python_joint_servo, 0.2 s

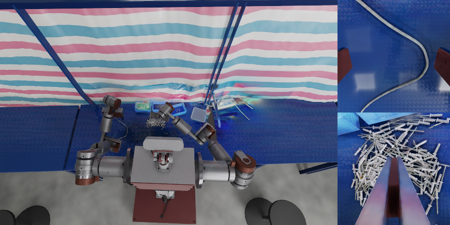R joints 150 -109 -139 -61 22 92 63, 506 84 83, 40 14 -91, -11 -97 -20, 0. L joints -115 -88 105 -109 -12 133 -20, 460 422 107, -2 0 -100, -1 -100 0, 84. Camera -176 -26 1421, 48 1 -88, 4 -100 1
right.servo_j([2.626, -1.897, -2.422, -1.057, 0.381, 1.600, 1.101])
right.gripper.move(0.000)
left.servo_j([-2.001, -1.527, 1.833, -1.898, -0.201, 2.316, -0.345])
left.gripper.move(0.084)

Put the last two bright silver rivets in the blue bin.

right.servo_j([2.619, -1.913, -2.439, -1.038, 0.358, 1.575, 1.121])
right.gripper.move(0.015)
